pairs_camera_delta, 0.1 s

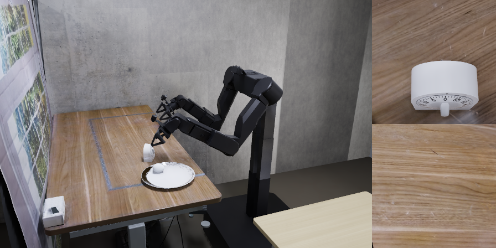R -174 -58 2137, -83 56 3, -29 -48 83, 99. L -166 87 1733, -70 64 31, 11 -33 94, 99. Base. Camera 792, 0 -94 -34

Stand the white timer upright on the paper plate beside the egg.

L: position x=-4 y=+1 z=+2 rotation rx=+0.2 ry=-0.1 rz=+0.5 grip=-1
